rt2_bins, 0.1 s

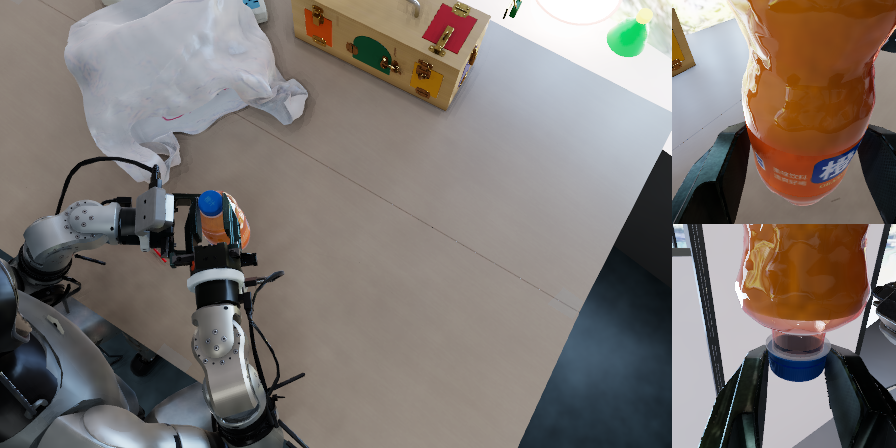R 276 -27 259, 64 76 -9, -76 65 0, 30. L 274 -20 154, 68 -70 -23, -72 -70 0, 58. Camera 188 -305 971, 22 20 -95, 66 -75 0

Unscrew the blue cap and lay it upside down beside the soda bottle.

0 129 128 128 128 128 142 255 128 128 128 128 127 118 201
